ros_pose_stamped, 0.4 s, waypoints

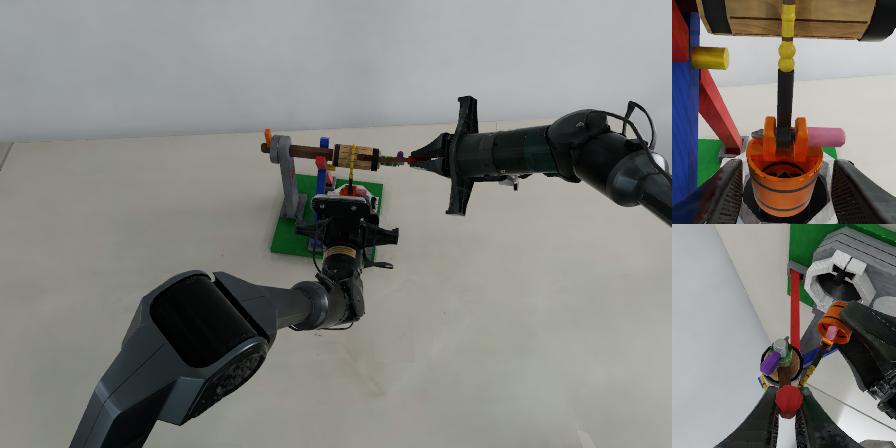R 447 -125 214, 48 64 -60, -85 17 -50, 11. L 458 -22 96, 95 -16 -27, -17 -99 -1, 50. Camera -2 27 714, 56 -3 -83, -5 -100 0
right_pose: {position: {x: 0.4466, y: -0.1251, z: 0.2136}, orientation: {x: -0.642, y: 0.623, z: 0.054, w: 0.444}}
right_gripper: {position: 0.0113}
left_pose: {position: {x: 0.4576, y: -0.0225, z: 0.0956}, orientation: {x: 0.795, y: -0.069, z: 0.600, w: 0.048}}
left_gripper: {position: 0.0496}

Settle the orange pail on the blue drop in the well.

right_pose: {position: {x: 0.4465, y: -0.1250, z: 0.2138}, orientation: {x: -0.642, y: 0.623, z: 0.054, w: 0.444}}
right_gripper: {position: 0.0000}
left_pose: {position: {x: 0.4628, y: -0.0214, z: 0.0943}, orientation: {x: 0.793, y: -0.073, z: 0.604, w: 0.044}}
left_gripper: {position: 0.0505}
